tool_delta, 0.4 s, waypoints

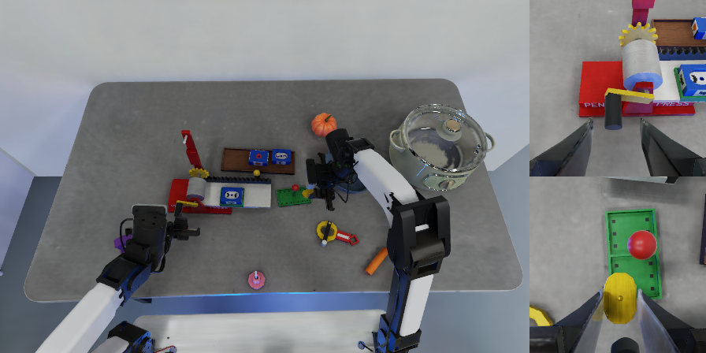R 136 850 401, -41 91 -1, -4 -1 100, 25. L -231 771 295, 3 65 76, 100 -1 -4, 36. Camera 914, 0 88 47, 100 0 0

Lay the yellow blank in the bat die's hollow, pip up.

R550464486499501501475 L500500500
